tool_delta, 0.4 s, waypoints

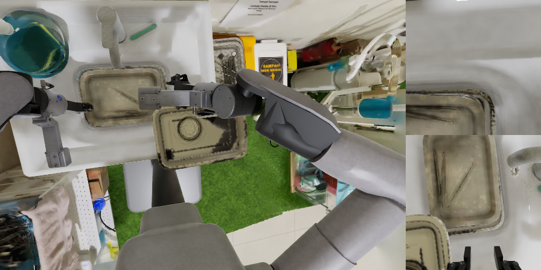R 45 602 28, -38 92 11, 2 -11 99, 29. L -220 723 -30, 12 98 -13, -99 11 -8, 29. Camera 738, 22 96 -16, 98 -22 0

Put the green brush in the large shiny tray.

R549640562491520510501 L500500500500500500501
